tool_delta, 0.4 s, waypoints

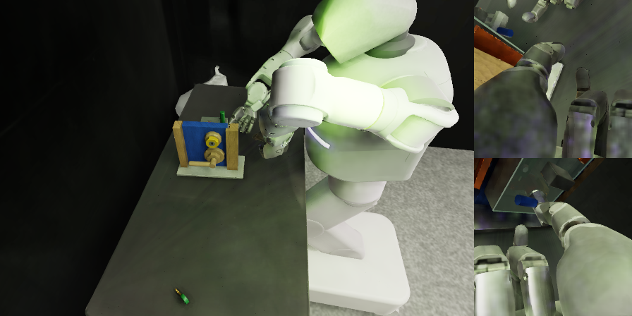R -34 740 860, -48 6 -87, -15 -99 2, 22, tips -49 -75 197, -46 -103 196, -29 -73 101, -9 -76 96, 11 -84 87. L 83 719 784, -31 43 85, 52 82 -23, 28, tips -45 78 195, -44 114 194, -23 80 98, -2 81 92, 15 86 84. Camera 826, 0 72 70, 100 0 0

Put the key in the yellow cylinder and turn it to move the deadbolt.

R500500500500500500503t500499500i500500500 L403518382484491551503t500500500i500500500m500500500
